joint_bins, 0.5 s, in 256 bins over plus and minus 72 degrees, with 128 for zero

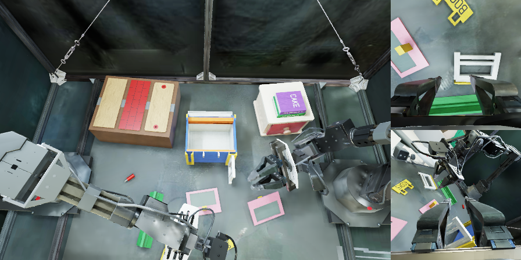R joints -34 -1 66 112 77 155, -12 -130 169, -52 85 -5, 56 39 74, 22. L joints -19 25 1 0 67 -5, -144 63 57, 1 5 -100, -97 26 0, 47. Camera -154 8 792, 42 3 -91, 3 -100 -1

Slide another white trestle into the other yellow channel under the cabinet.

128 128 128 128 128 128 94 128 130 130 128 124 128 201
